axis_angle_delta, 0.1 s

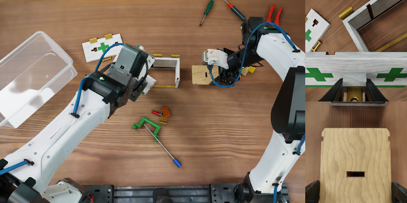R 400 -187 47, 2 50 -87, 100 -5 0, 74. L 345 91 148, 53 -5 -85, -53 -80 -28, 22. Camera 62 27 786, 31 0 -95, -2 -100 0

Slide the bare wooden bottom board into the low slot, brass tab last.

right position: 0.1 0.0 0.1; rotation: 0.18 -0.85 0.50 0.3; gripper: 3.3
left position: 0.1 -2.1 1.5; rotation: -0.55 -0.63 0.55 14.8; gripper: 0.0
